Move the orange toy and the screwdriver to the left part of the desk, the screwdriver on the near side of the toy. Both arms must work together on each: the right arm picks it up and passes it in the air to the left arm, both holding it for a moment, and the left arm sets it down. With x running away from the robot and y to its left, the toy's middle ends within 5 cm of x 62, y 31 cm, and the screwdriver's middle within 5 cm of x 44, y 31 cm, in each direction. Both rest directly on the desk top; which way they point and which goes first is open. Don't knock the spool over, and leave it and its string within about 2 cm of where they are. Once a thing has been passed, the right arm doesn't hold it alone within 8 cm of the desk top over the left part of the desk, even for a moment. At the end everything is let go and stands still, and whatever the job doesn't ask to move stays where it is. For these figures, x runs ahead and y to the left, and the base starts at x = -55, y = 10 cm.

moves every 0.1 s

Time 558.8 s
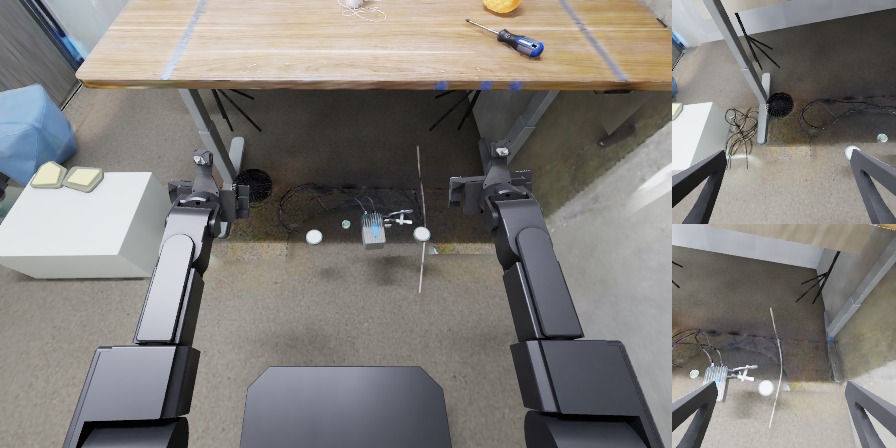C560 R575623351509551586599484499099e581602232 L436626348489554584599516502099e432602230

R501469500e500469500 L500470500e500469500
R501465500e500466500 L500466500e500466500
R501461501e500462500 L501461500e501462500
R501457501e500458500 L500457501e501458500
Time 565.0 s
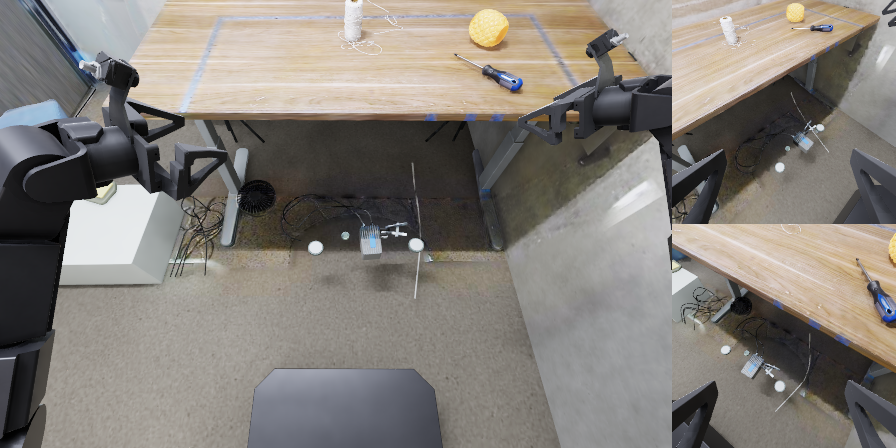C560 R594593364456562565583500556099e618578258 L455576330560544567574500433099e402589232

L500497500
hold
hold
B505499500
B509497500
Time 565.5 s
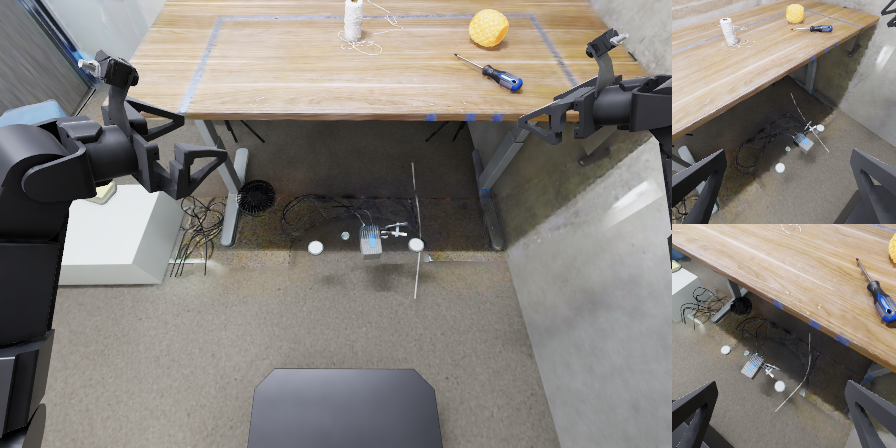C560 R594593364456562565583500556099e618578258 L455576330560544567574500433099e402589233

B514496500
B518495500
B519494500
B520494500
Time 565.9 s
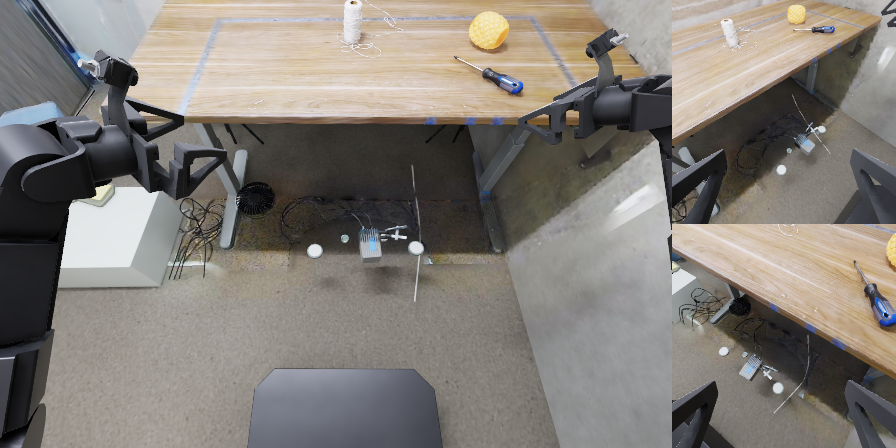C561 R592595361457562566584500555099e614580255 L452577329561544566573501432099e397591233

B520494500
B520494500
B519493500
B519493500
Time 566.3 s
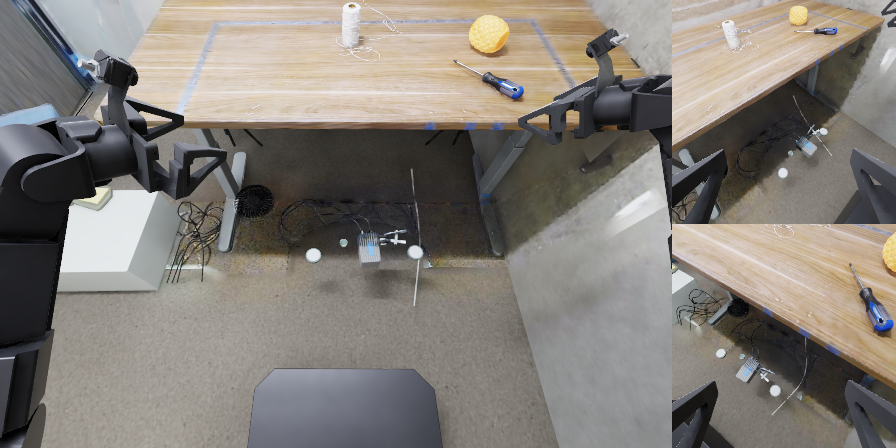C560 R594591367456562565583500555099e617576261 L455574333560544567574501433099e401587236

B519493500
B519493500
B520494500
B520494500
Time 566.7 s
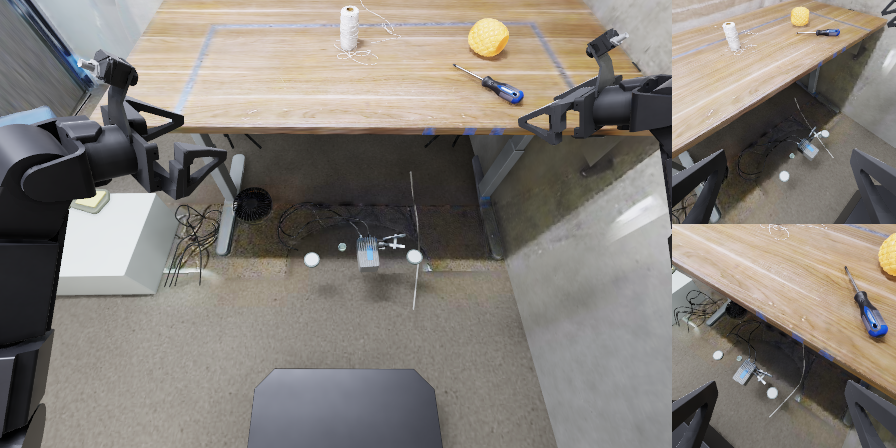C560 R594593363456562565583500556099e618578257 L455576329560544567574501433099e401589231

B520494500
B519494500
B519493500
B519493500
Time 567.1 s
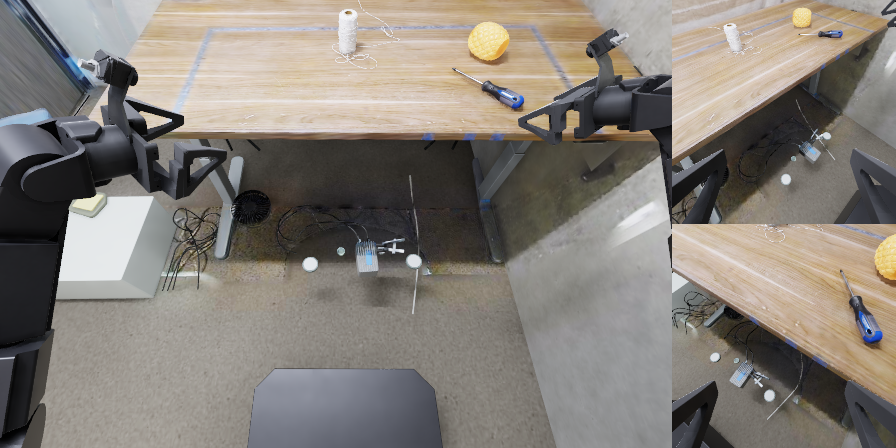C560 R592593364456562565583500556099e616578258 L453576330560544567575501433099e400589232

B519493500
B520493500
B520494499
B520494500
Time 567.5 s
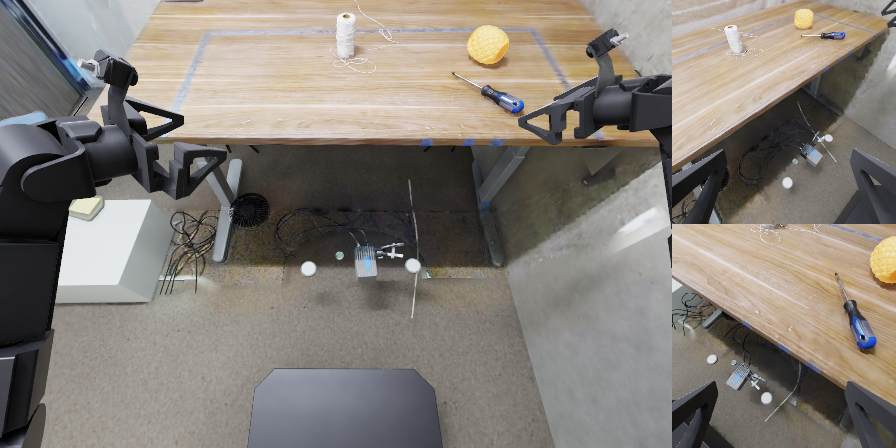C560 R595596364456562565583500556099e619580258 L456578329560544567575501433099e403592232

B519494500
B519494500
B519493500
B519493500
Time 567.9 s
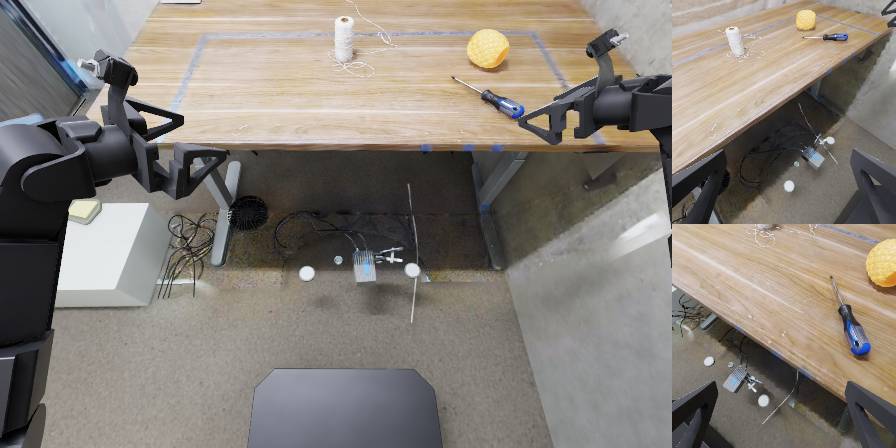C560 R594590367456562565583500556099e618574261 L454572333560544567574501433099e401586236

B519493500
B520493500
B520494500
B520494500
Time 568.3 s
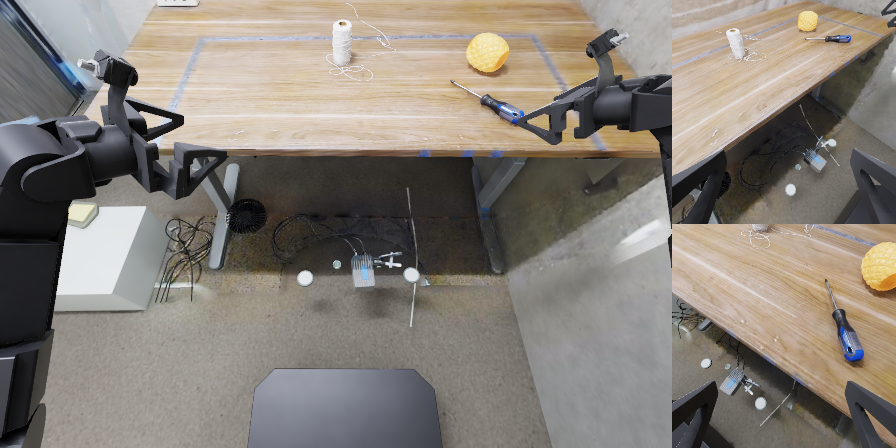C560 R593593365456562565583500556099e617578259 L454576330560544567574501433099e401589233

B519494500
B519493500
B519493500
B519493500
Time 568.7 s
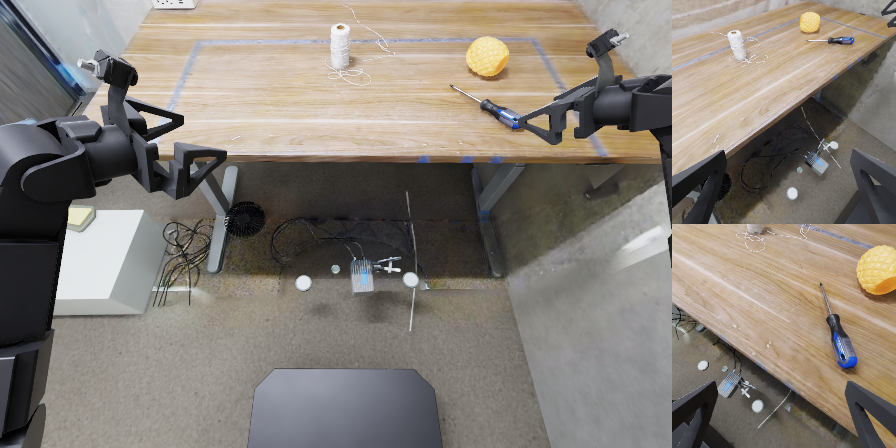C560 R592597366457562566583500555099e615582259 L453579333561544566574501432099e398593236

B519493500
B520494500
B520494500
B520494500
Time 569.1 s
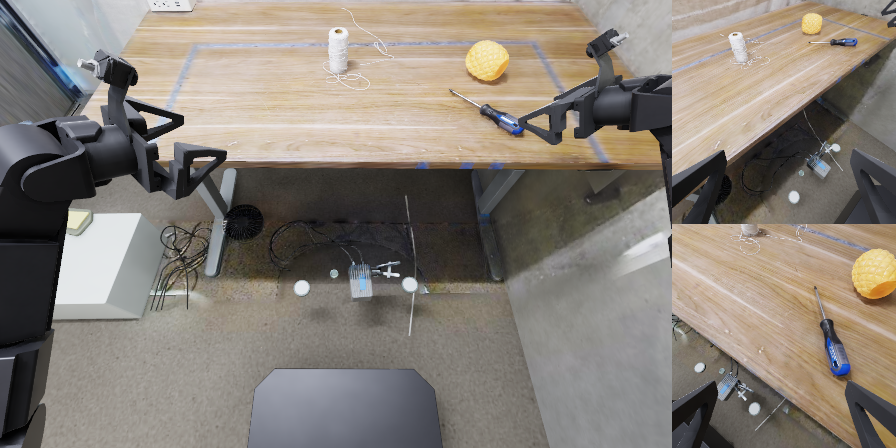C560 R590590362456562565583500556099e614575256 L451572328560544567575501433099e398586230

B520494500
B519493500
B519493500
B519493500
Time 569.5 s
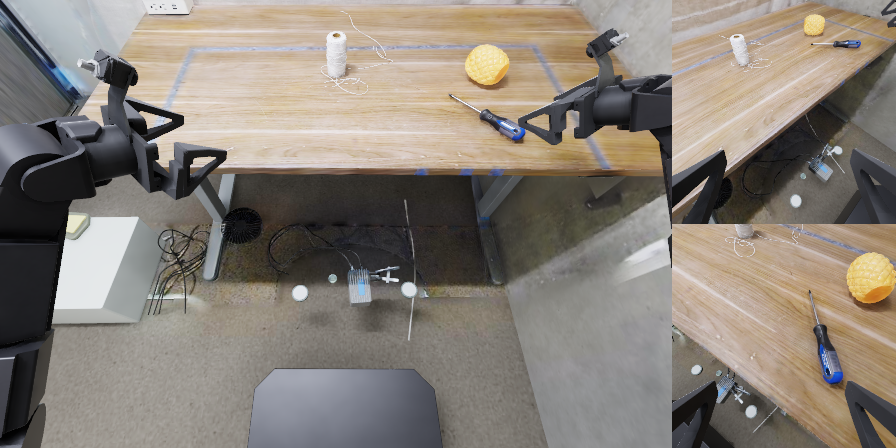C560 R594595365456562565583500556099e617579259 L454577332560544567574501433099e401591234

B519494500
B519494500
B519494500
B519493500
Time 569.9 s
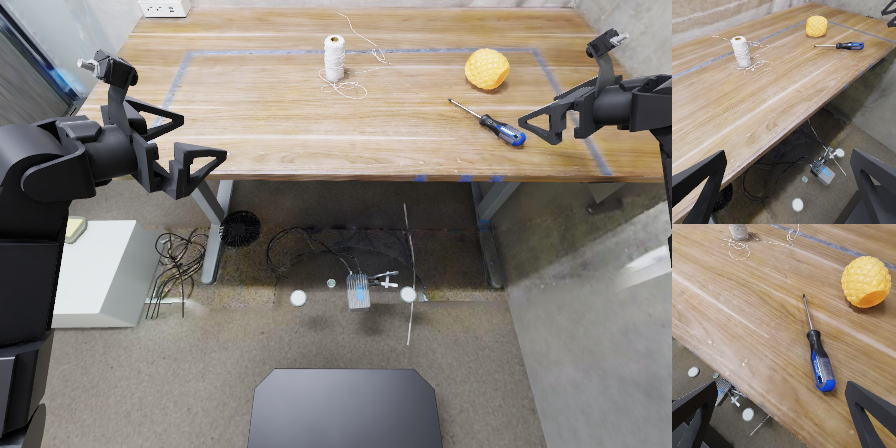C560 R596594364457562566583500555099e618579258 L456577332561544566574501432099e401590235

B520493500
B520493500
B520493500
B520494500
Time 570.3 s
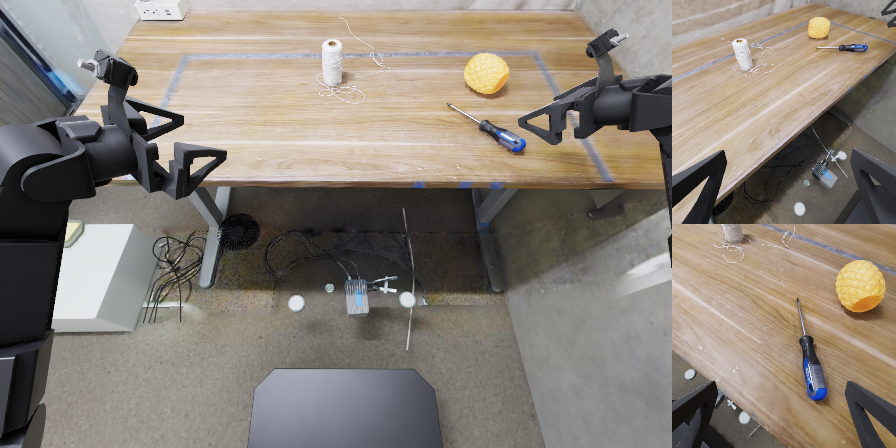C560 R591594365456562565583500556099e614578259 L451576332560544567574501433099e398590234

B519494500
B519494500
B519494500
B519493500
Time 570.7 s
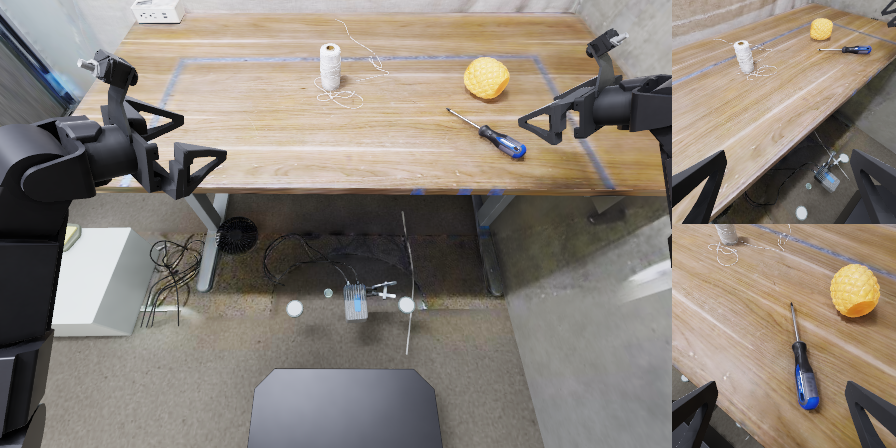C560 R592594365456562565583500556099e616579259 L453577331560544567574501433099e399590234

B519493500
B520493500
B520493500
B520494500
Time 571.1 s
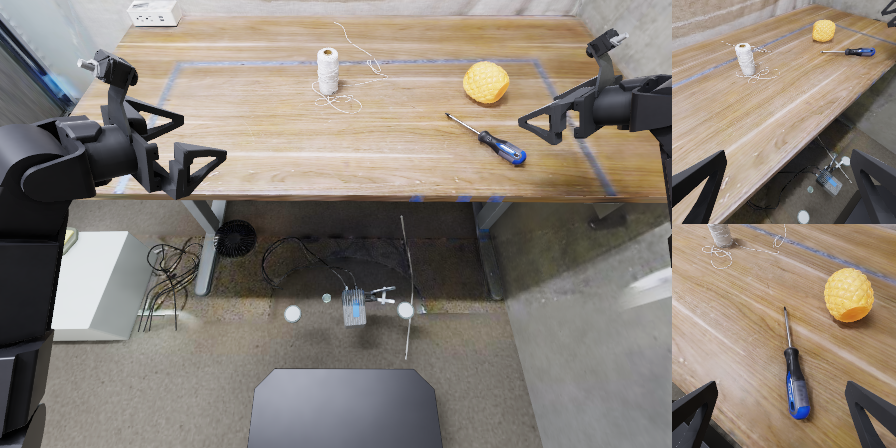C560 R595595365456562565583500556099e618579259 L455577331560544567574501433099e402591233

B520494500
B519494500
B519494500
B519493500
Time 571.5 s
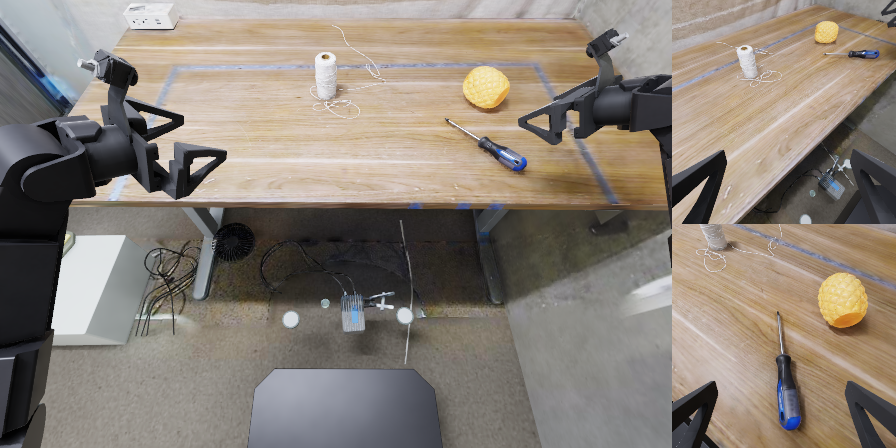C559 R590594363456562565583500556099e614578257 L450576329560544567574501433099e397590232

B519493500
B519493500
B519493500
B519494500
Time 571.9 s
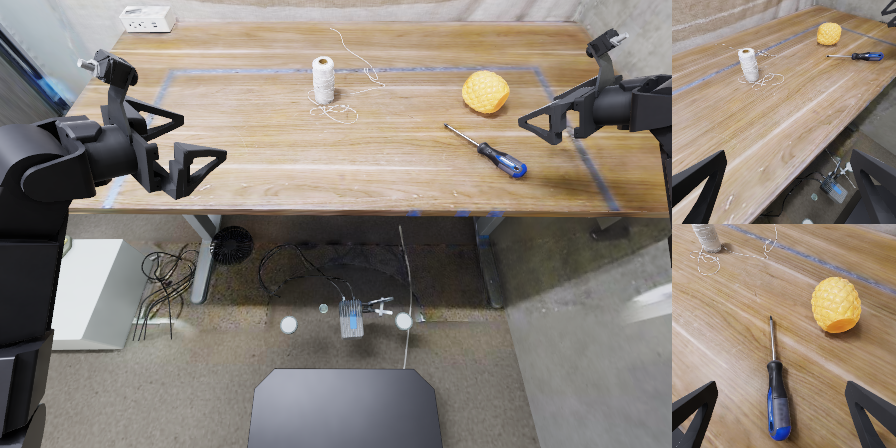C560 R592595364456562565583500556099e616580258 L453578330560544567574501433099e399591233

B520494500
B520494500
B520494500
B520493500
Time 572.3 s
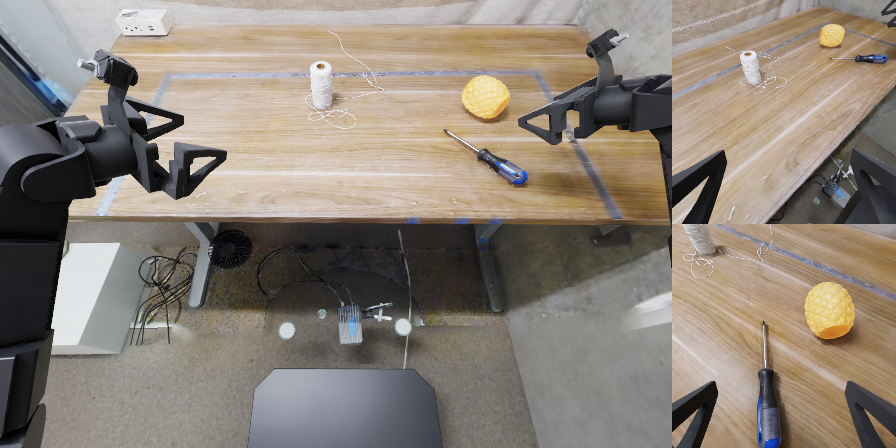C560 R592591364456562565583500556099e615576258 L452573330560544567574501433099e399587232

B519493500
B519493500
B519493500
B519494500
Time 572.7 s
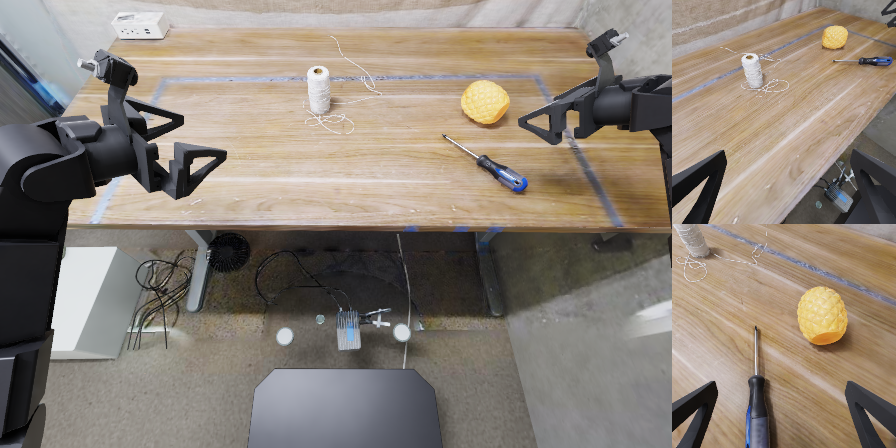C560 R593593362456562565583500556099e617578256 L453576328560544567574501433099e400589231

B519494500
B520494500
B520493500
B520493500
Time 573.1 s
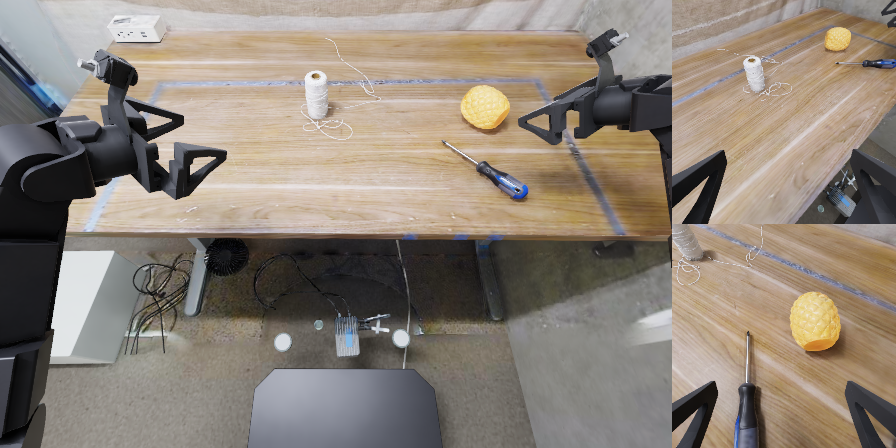C560 R589597365456562565583500556099e614581259 L450579330560544567575501433099e397593232

B520493500
B519493500
B519494500
B519494500
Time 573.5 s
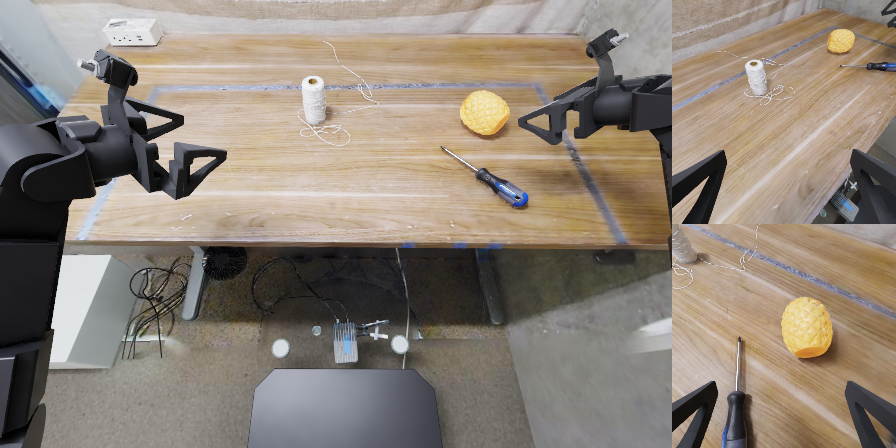C560 R590597365455562564582500557099e616581259 L451579329559544568575501434099e400593231

B519494500
B519494500
B519493500
B519493500
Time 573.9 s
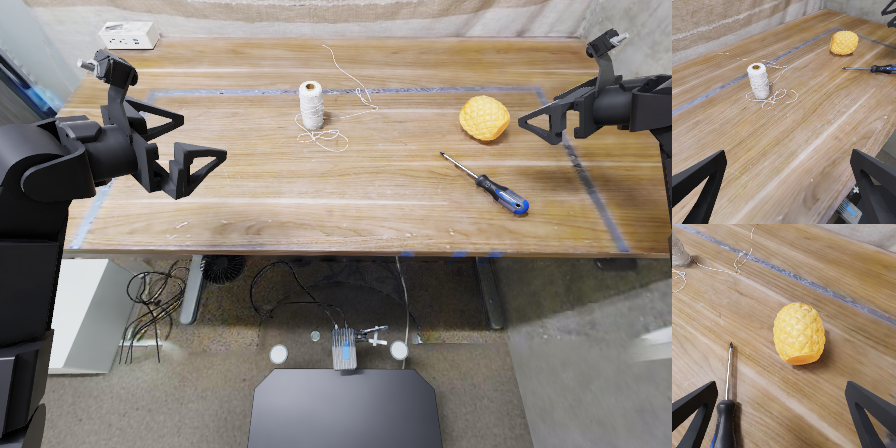C560 R596594362456562565583500556099e619578256 L456576329560544567574501433099e402590232

B520493500
B520493500
B520494500
B515495500
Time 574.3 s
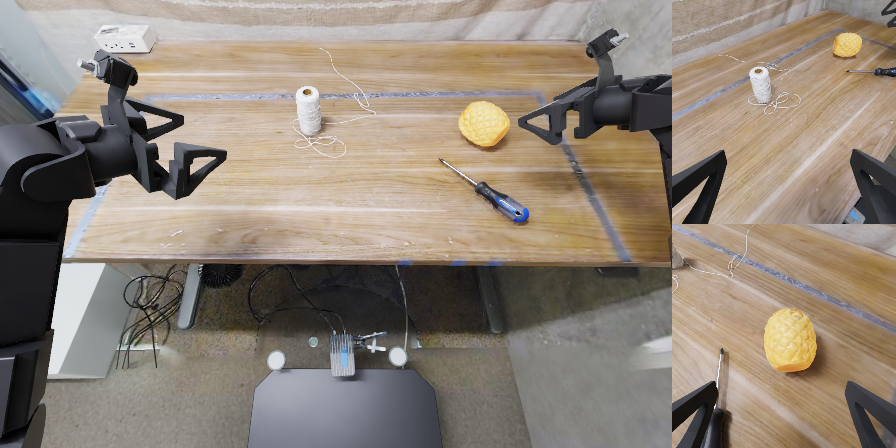C561 R592595363457562566583500555099e615580256 L452578330561544566574501432099e398591233

B510496500
B505497500
hold
hold
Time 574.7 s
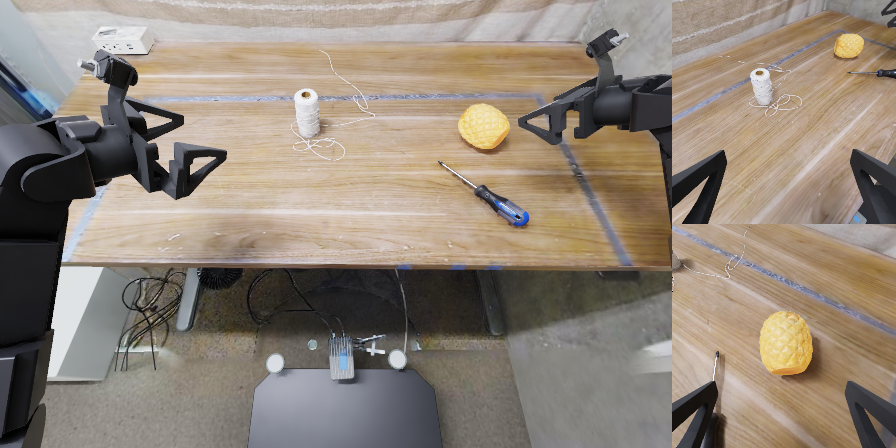C559 R598593367457562565583500555099e621578261 L458576334560544567574501433099e404589237

hold
R499503503
R498507505
R494518511499498500500
R491525515499497500500
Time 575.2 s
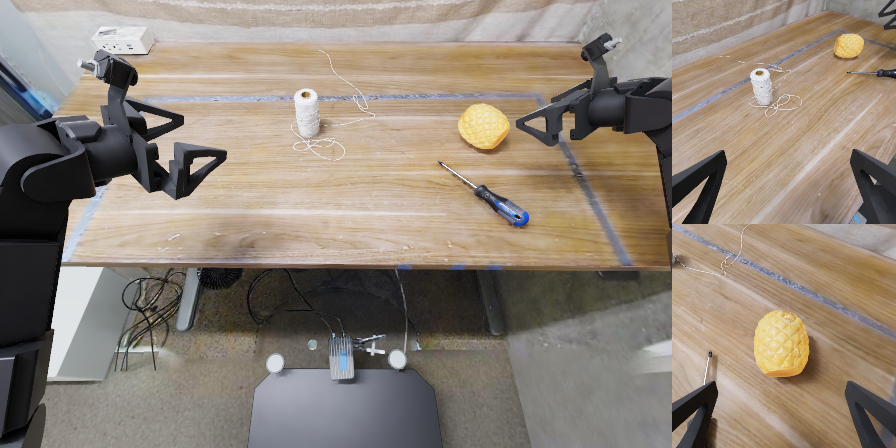C559 R599596370457562566583498556099e621577263 L458576334560544567574501433099e404589237

R487535520498497501500
R482541522498496501500
R481542523497497502500
R482538522497498502500
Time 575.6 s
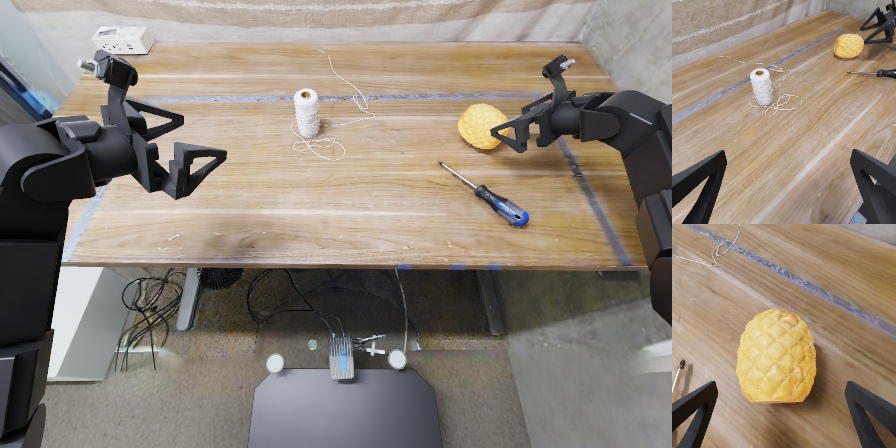C559 R594610379454561564580497560099e617574273 L458576334560544567574501433099e404589237

R483531518497498501500
R483526515497499501500
R486519511
R487514508
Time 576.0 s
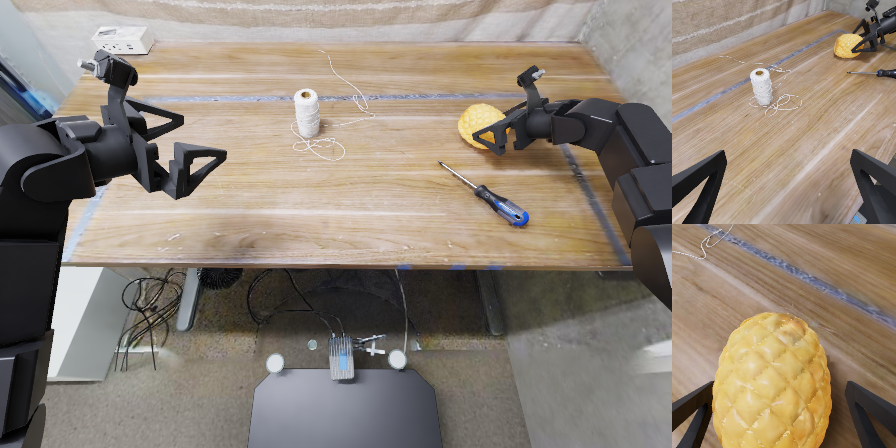C559 R590618384453562563579499561099e612570281 L458576334560544567574501433099e404589237

R491509504
R493505503
R493502502
R493501501
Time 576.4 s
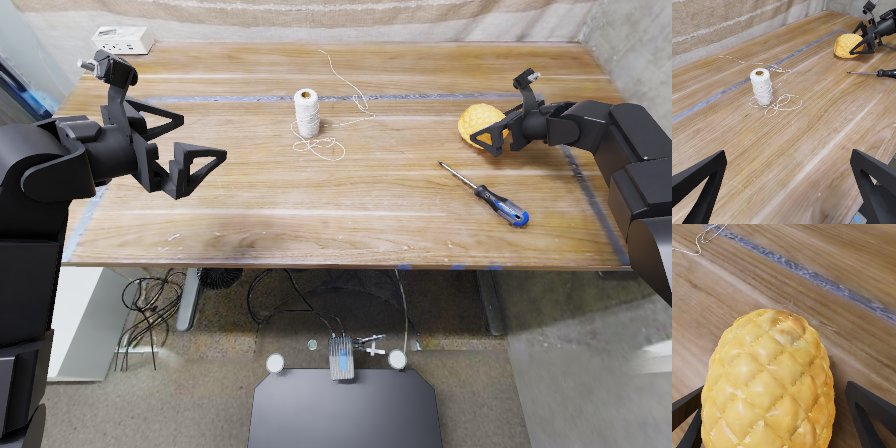C559 R590619385453562562580499560099e612569283 L458576334560544567574501433099e404589237

R492500501
R492500501
R492500501
R493500501
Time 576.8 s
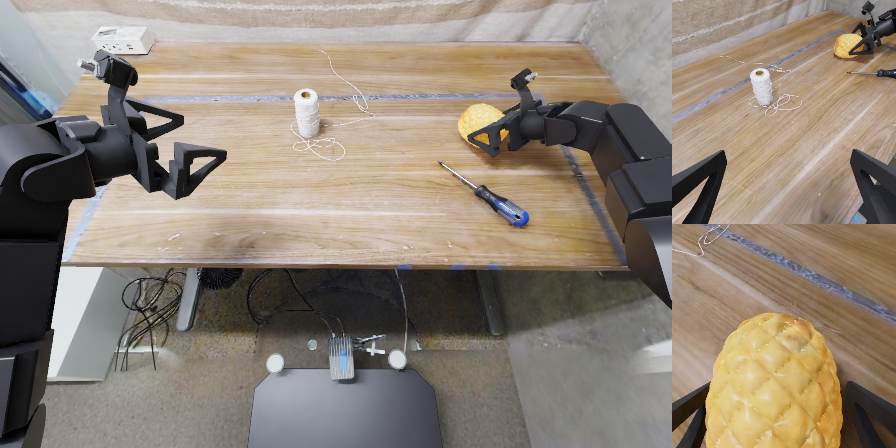C559 R588620385452562562579500561099e611569283 L458576334560544567574501433099e404589237

R497500501
hold
hold
hold
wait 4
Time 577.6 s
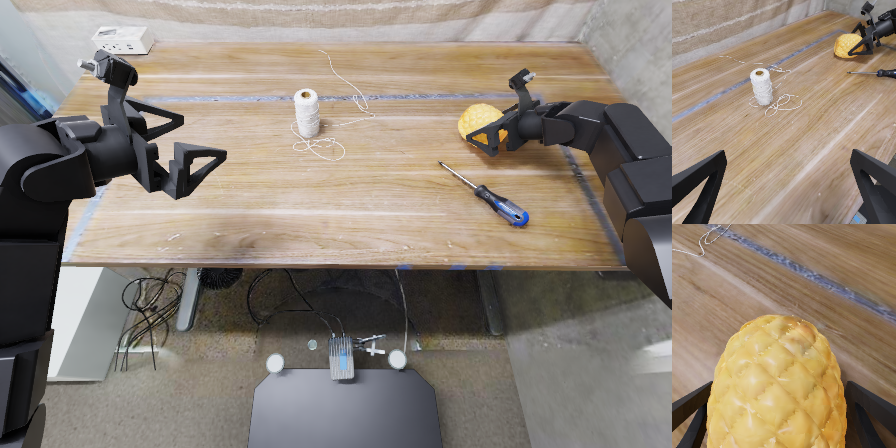C559 R588620386452562562579500561099e611569284 L458576334560544567574501433099e404589237

R500499500500500500460
R500499500500500500460
R500499500500500500460
R500499500500500500460
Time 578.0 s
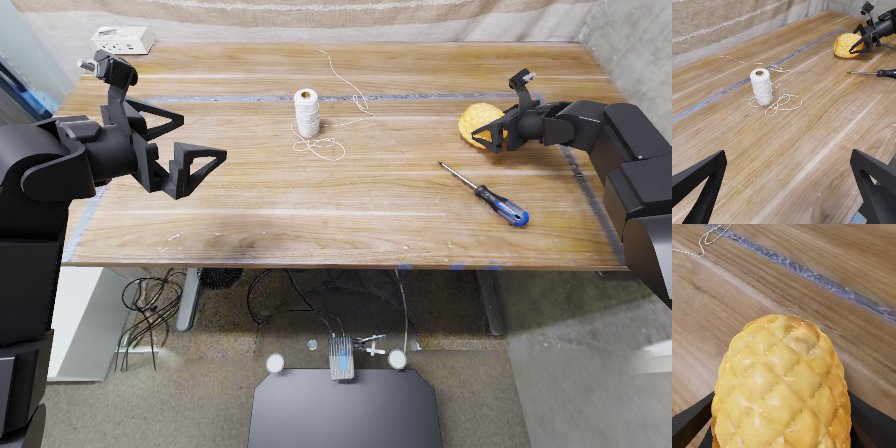C559 R588620386452562562579500561074e611569284 L458576334560544567574501433099e404589237

R500499500500500500460
R500499500500500500460
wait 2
R499495500
R499492500 L501499500
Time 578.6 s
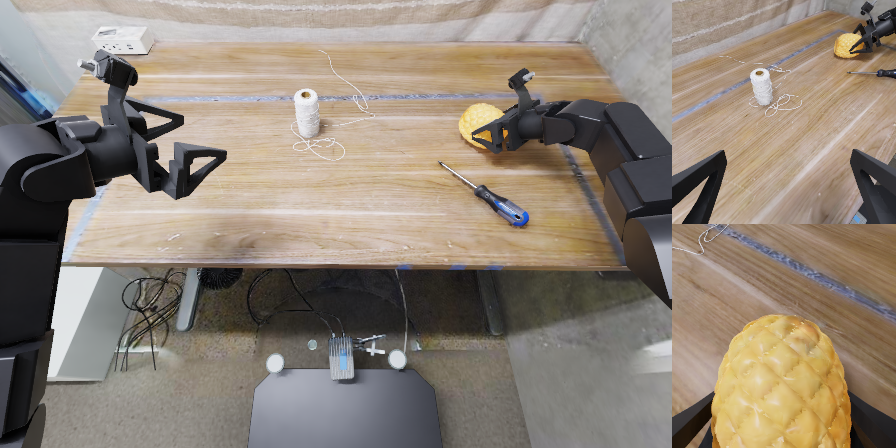C559 R588619385453563561579500561074e611569284 L458576334560544567574501433099e404589237

R495484497501498501490 L505499500503503502500
R492478494502497501490 L508499500506505504500
R486471488503495501490 L512500500508508506500
R480470481502494501490 L517502499509510508500
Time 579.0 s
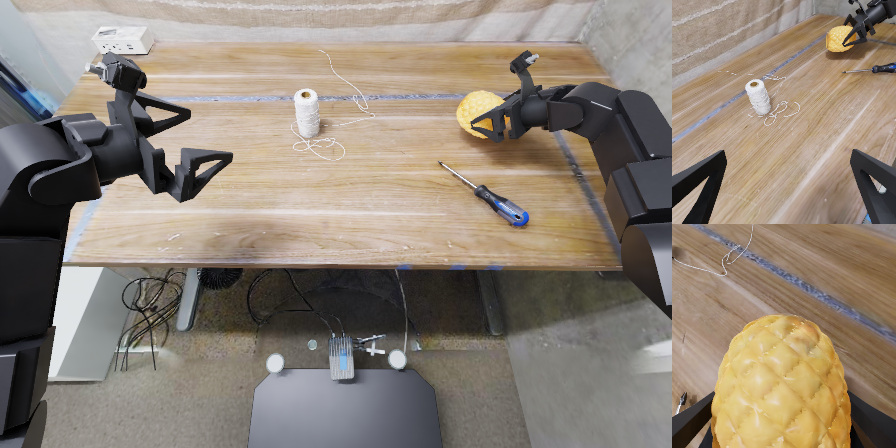C559 R583610384449562559576501565074e611572281 L462574333564540566567513427099e404589238

R471467476504491502490 L519502499512512510500
R463464473506489502490 L521501499514514511500
R456469468505488502490 L522503499515515512500
R447474464505486503490 L523503500515516512500
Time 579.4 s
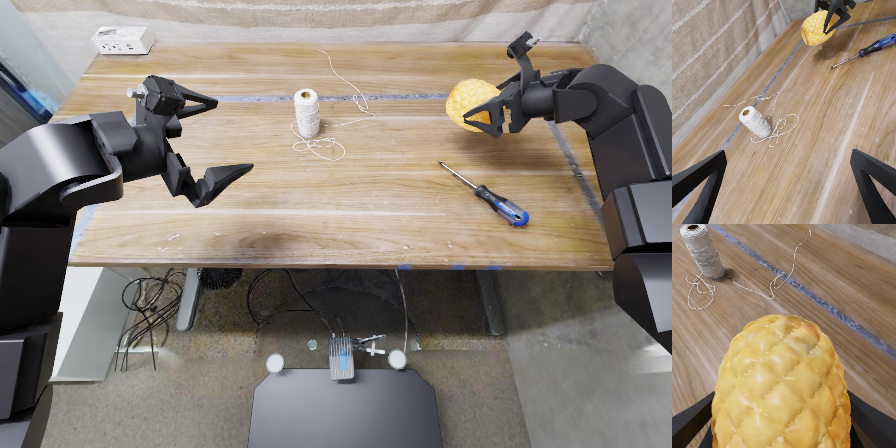C559 R569597374439558554566500575074e610579275 L471573332570537561546542422099e405588243

R441481461505485503490 L524503500514516511500
R441485459505486502490 L525502501515515511500
R441488457505486502490 L527501500515515510500
R439490456505485503490 L530500497515517510500
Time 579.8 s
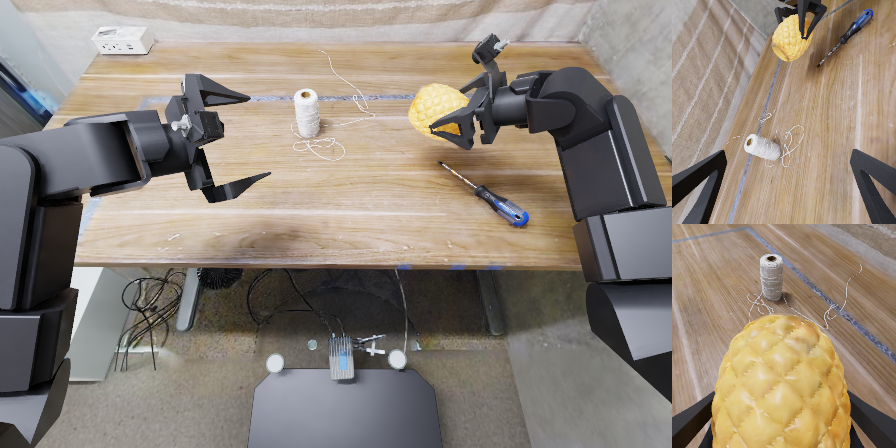C559 R547590360428553545551497586074e605586270 L480574332576537553520566427099e407588251

R440490456504485503490 L530498497516517511500
R441489456503485503490 L532495494517517511500
R447490460503487503490 L532495492517518511500
R453492464503488503490 L531496491516518511500
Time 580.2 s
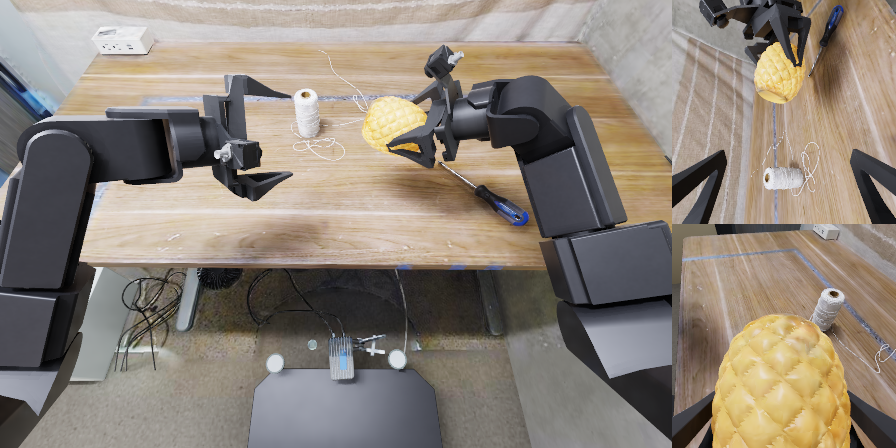C559 R526585346419549534535494593074e598590269 L491574331582537544493582444099e408585260

R464495470502490502490 L524498493514515511500
R471497475501492501490 L518500493512512510500
R481499483501495501490 L514501494508509507500
R487501487500497501490 L512501494506508505500
